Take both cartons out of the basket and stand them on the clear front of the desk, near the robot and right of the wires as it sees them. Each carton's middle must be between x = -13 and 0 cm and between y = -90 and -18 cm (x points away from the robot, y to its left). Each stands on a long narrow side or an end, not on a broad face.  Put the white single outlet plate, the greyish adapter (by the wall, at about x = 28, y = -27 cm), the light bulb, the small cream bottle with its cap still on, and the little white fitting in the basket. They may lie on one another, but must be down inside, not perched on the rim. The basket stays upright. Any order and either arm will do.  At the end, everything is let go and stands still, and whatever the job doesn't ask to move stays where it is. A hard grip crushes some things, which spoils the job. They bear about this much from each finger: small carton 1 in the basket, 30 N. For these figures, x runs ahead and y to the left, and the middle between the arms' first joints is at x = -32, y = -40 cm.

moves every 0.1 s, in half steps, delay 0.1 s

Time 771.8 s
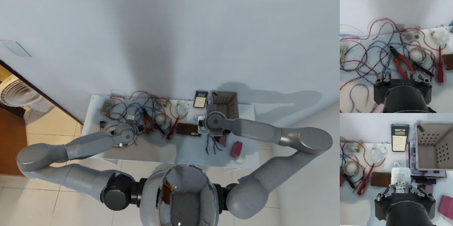C569 R555763340501596528600500495030e637673289 L456783345511589544597500475047e372680273

R590474572
R596486574
R599490574
R596498571
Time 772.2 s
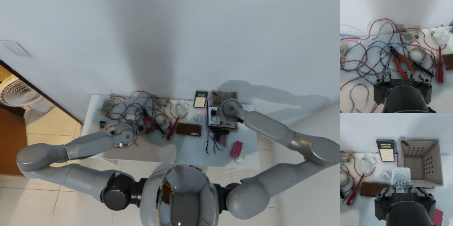C569 R573759354501596529600500495030e643674279 L456783345511589544597500475047e372680273

R593502568
R575520556
R564536547
R541560530e487468513
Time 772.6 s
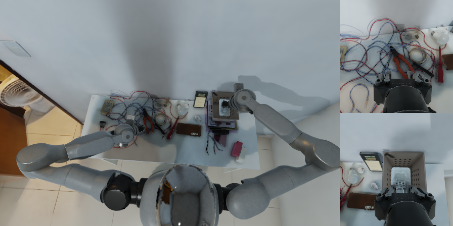C569 R588761366501596530600501494030e645676276 L456783345511589544597500475047e372680273

R534572523e487486520
R519586514
R511594510
R504592507
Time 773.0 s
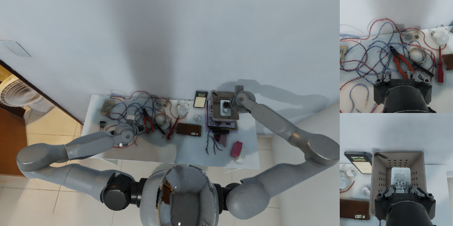C569 R593776371501595530600501494030e643674280 L456783345511589544597500475047e372680273

R504584507
R504570507
R504558507
R504540507e485496524
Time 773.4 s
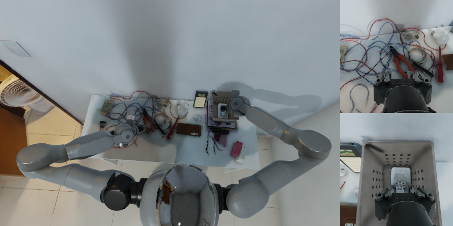C569 R594792372501596529600501494030e641680285 L456783345511589544597500475047e372680273

R503530505e485488522
R503512505499498498514
R502502503500498500511
R502498503502498499509
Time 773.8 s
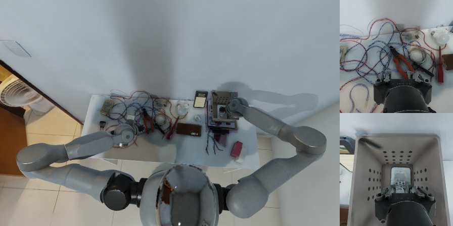C569 R594797373501596529600501494034e639679288 L456783345511589544597500475047e372680273

hold
hold
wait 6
R501482497
R500464493
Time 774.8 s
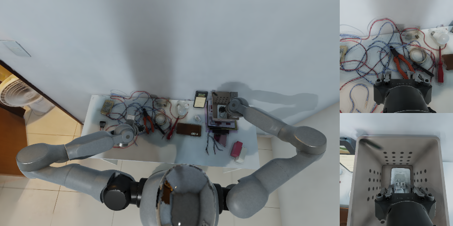C569 R594796373501596529600500495040e639679287 L456783345511589544597500475047e372680273

R496442491
R495428489
R493410490e509454470
R492400488e507450467
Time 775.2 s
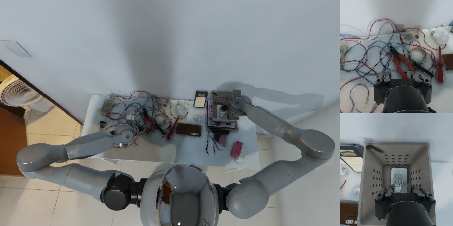C569 R595787371502596529600500495040e641675284 L456783345511589544597500475047e372680273

R483406489500490500500
R472418487497484499500
R452440488497472499500
R439454490496460498500
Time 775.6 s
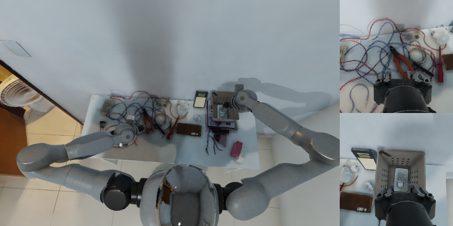C569 R590768368498596528600501503040e639663280 L456783345511589544597500475047e372680273

R434478486493450493500e384346545
R427490488493444490500
R420502488492442491500
R413506488491442494500e407456551
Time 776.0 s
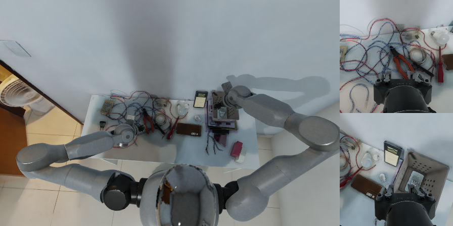C569 R573764366491597522592500539040e621639288 L456783345511589544597500475047e372680273

R424520493492450495506
R433532493493456497506
R448556493494468499505e443512552
R460570497497478499500e437514553
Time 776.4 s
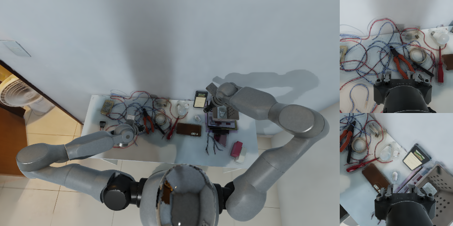C569 R558768365487598513573500568045e608637297 L456783345511589544597500475047e372680273

R486590497498490497500
R494600499
R496596498
R494586499e475550542
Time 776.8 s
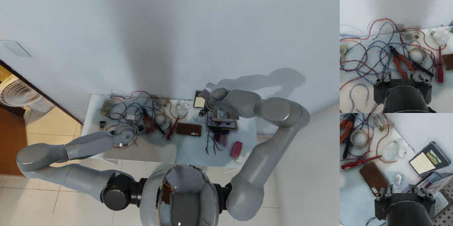C569 R555785365487598512568500573046e600643307 L456783345511589544597500475047e372680273

R494566502e474540534
R495554503
R496528505
R498512501
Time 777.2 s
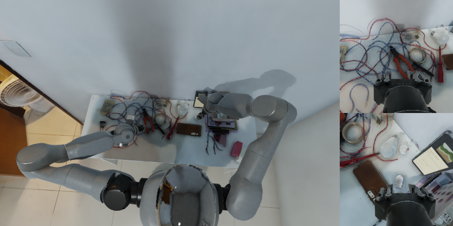C569 R554798365487598511568500573046e597651313 L456783345511589544597500475047e372680273

hold
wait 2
R496512501500504500500
R493524500500510500500
R489536498498510501500
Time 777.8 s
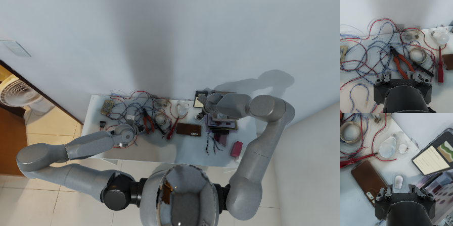C569 R554800365488598512570500571046e596653315 L456783345511589544597500475047e372680273

R488540500498508501500
R492538503
R492534503
R495526503
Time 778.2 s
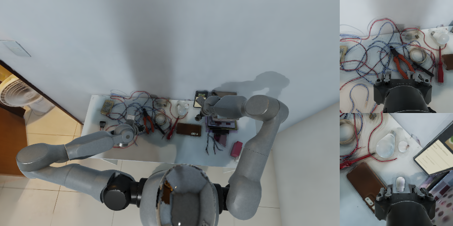C569 R552807365488599512573501568046e595658317 L456783345511589544597500475047e372680273

R495518503
R497508502500500500466e508514502
R498502501500500500466e509508499
R500500500500502500475
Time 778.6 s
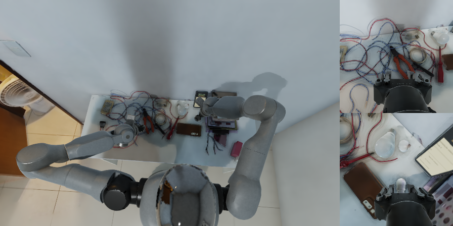C569 R552810366488599512573501568033e595661319 L456783345511589544597500475047e372680273

R500500500500500500486
R499500498500500500486
R499500498500500500486
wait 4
R501480497
R504462495
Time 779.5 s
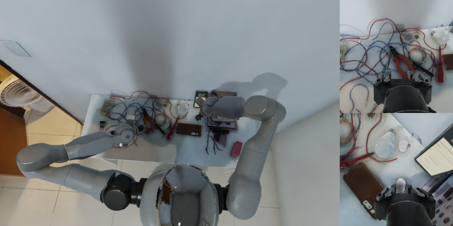C569 R552810366488599512574501568027e596661318 L456783345511589544597500475047e372680273

R505436497503502501490
R505424497503506501490
R503408498503510501490
R503398498503512501490
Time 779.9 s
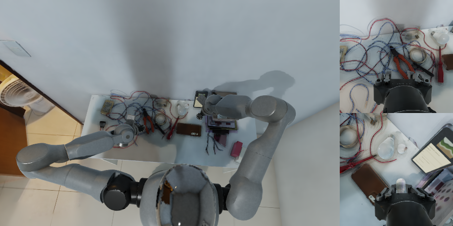C569 R553797365488598513576500565027e598652313 L456783345511589544597500475047e372680273

R500386500504516499490
R499382503506520498490
R503386505509520499490
R509390506509522499490e484420439
